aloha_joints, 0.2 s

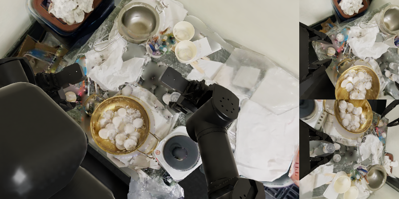R joints -42 -25 74 -72 7 23 54, 407 -57 52, -7 35 -93, 98 19 0, 37. L joints 29 25 -15 -126 -3 73 -13, 196 215 37, 22 -12 -97, -49 -87 0, 57. Camera 133 -174 1351, 16 14 -98, 64 -77 0
[0.501, 0.428, -0.263, -2.197, -0.055, 1.266, -0.232, 0.61, -0.740, -0.438, 1.294, -1.248, 0.123, 0.393, 0.951, 0.40]

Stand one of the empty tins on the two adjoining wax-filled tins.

[0.487, 0.421, -0.270, -2.127, -0.053, 1.211, -0.232, 0.56, -0.735, -0.414, 1.300, -1.184, 0.124, 0.355, 0.935, 0.35]
